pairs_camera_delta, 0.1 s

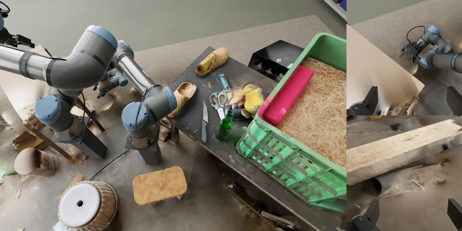R -629 -172 1591, -66 68 32, -53 -73 44, 87. L -701 -329 933, 15 4 99, 98 10 -15, 87. Camera 1364, -5 -49 -87

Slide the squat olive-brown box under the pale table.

R: position x=+7 y=-15 z=-3 rotation rx=-0.4 ry=+0.4 rz=+1.8 | L: position x=-46 y=+56 z=+25 rotation rx=-1.0 ry=+1.8 rz=+0.3
